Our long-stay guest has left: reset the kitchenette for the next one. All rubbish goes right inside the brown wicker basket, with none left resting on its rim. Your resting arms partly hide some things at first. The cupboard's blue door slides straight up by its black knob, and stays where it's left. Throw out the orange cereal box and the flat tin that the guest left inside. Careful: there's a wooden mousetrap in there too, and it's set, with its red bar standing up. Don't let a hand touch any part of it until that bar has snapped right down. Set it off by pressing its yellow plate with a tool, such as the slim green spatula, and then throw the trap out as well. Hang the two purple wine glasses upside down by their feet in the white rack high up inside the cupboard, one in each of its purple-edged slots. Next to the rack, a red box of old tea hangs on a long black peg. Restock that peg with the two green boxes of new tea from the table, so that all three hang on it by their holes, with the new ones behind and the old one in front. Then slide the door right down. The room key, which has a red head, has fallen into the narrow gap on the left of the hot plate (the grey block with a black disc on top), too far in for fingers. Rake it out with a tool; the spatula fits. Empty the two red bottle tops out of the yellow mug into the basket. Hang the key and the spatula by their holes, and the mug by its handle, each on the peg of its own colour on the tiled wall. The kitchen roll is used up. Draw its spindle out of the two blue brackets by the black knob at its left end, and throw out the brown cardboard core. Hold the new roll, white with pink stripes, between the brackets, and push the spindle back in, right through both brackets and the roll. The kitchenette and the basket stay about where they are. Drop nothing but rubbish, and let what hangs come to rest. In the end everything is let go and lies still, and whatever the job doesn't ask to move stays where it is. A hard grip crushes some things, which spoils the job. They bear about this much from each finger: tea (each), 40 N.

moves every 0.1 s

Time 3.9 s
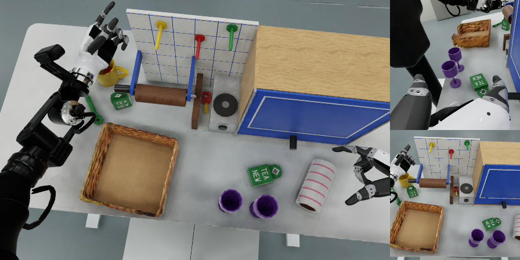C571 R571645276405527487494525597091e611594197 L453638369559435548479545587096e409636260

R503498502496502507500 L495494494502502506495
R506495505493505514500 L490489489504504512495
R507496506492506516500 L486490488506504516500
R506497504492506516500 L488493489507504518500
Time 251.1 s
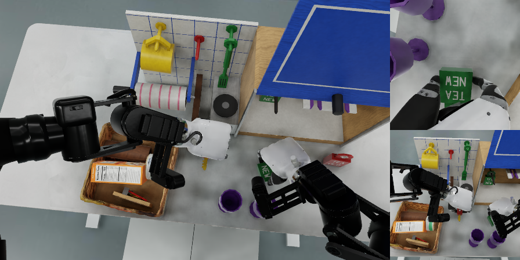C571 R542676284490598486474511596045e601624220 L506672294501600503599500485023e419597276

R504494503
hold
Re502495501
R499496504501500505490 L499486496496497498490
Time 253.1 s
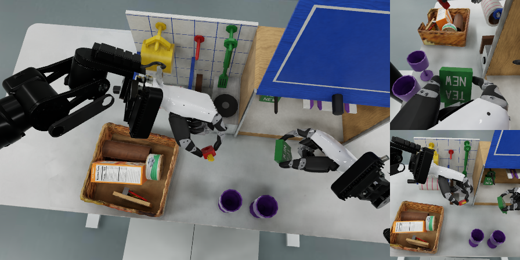C571 R546651289410544505509507599045e608618195 L505638286537554425592489537023e410599273

R509493495495508518490 L497492502482492497490
R510493496494507518490 L497493503482492497490e493518496
R510493496494507517490 L497493502483492496490e492519496
R509492496494506517490 L498492502482492496490
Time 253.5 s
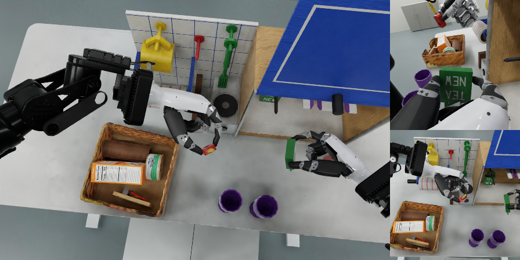C571 R549647288403519512516517597045e607618190 L504634287548531418587496549023e407605272

R509493496494506518490 L497494501482493497490
R509493497494506518490 L497494502483492496490
R508494496493506518490 L497495502483492496490
R508493497493506518490 L497495501483493496490
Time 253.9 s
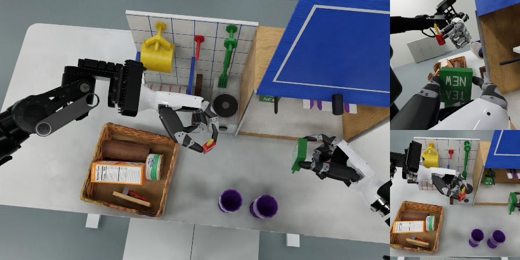C571 R552642287402494520518529594045e607618186 L504630288558507419581505558023e404608270

R508494497493505517490 L497495501483493497490
R508494497492505517490e500496495 L497495502482493497490
R508494498492505517490e501495495 L497496502483492496490
R508495498492504517490 L498497502483492496490
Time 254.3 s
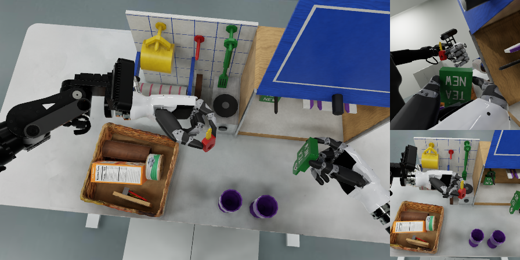C571 R556639286409471529515543589045e606617184 L504627289566483427575517564023e401610268

R507496498491504517490 L497497501482493496490
R506497498490504516490 L497497501483493496490
R505497497490504516490 L498498502483493496490
R506497498490504516490 L498498502482493496490
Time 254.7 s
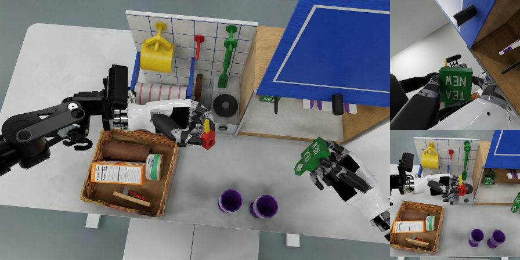C571 R559636286420454540507558581045e606616182 L503625290572461442569529566023e397612265

R506497499490504516490 L498498502483494496490
R505497499490503516490 L498498502483494495490
R504499499489503515490 L498498502483493495490
R504499500488503515490 L498499502482494495490
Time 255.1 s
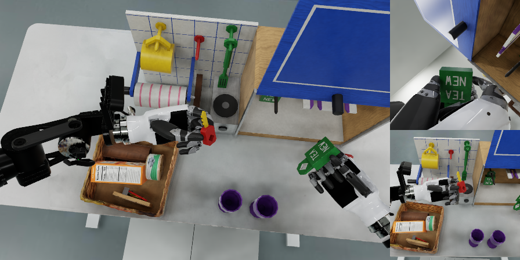C571 R561634286436443551496569572045e606614180 L503623291573443462566541563023e395614263

R504500500488503515490 L498498503482494495490
R503501500488503514490 L498498503483494495490
R503501501487503514490 L498498502483494495490
R502501501487503514490 L498499503483494494490
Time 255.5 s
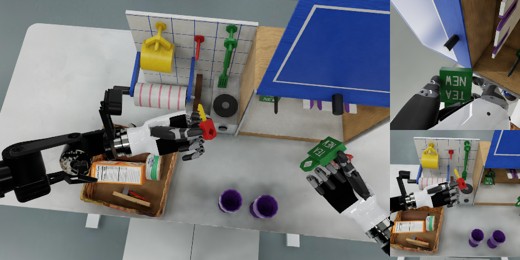C571 R563634286452440564482578560045e607611180 L503622293570430485564552557023e393616260

R502502501487503514490 L498498503483494494490
R501502502487502514490 L498498504482494494490
R501502502487502514490 L498497503483495493490
R500503502487502513490e504487504 L499498504483495493490
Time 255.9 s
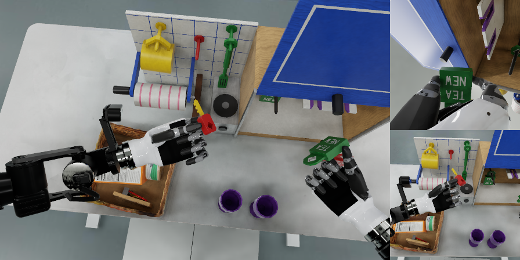C571 R564634287469444577466582546045e608608180 L502621295564424511564560547023e392618259

R499505503486502513490e504487505 L500498504483495493490
R499502504486502513490 L499498504483496492490
R498502504487501513490 L499499504483496492490
R497504504487501513490 L499499505483495492490
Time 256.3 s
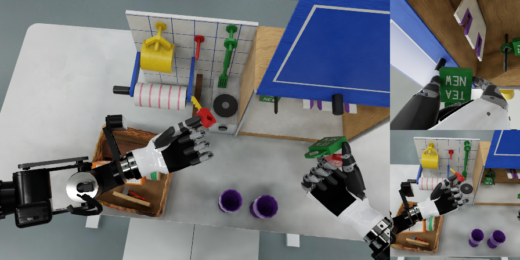C571 R564636289482456588450581530045e609604181 L502621298554423535568564536023e393621258

R497504506487502513490 L500498505483496492490
R495505506487502512490 L500499505483496492490
R495505506488501512490 L499499505484496492490e503513496
R495505506488501512490 L499500506483497491490e504513495
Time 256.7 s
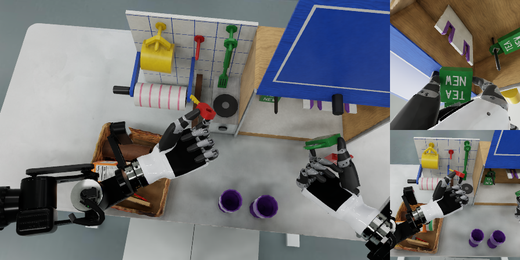C571 R563638291492472596436575517045e609606183 L502620300543430557574563523023e394625257

R495506507488502512490 L499500507483497490490
R493508508488502513490 L499500507484497491490
R492509509489502513490 L499500507484497490490
R490510511489503514490 L499500508484497490490
